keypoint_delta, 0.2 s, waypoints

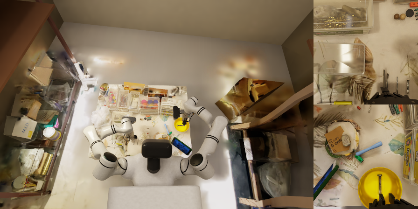R 237 1263 499, 0 100 0, 0 0 100, 17. L -163 1327 377, 0 100 0, 100 0 -9, 2. Camera 1365, 2 89 46, 100 -2 0

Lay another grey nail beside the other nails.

R500500500501500496501500505 L492507494495499500505499499
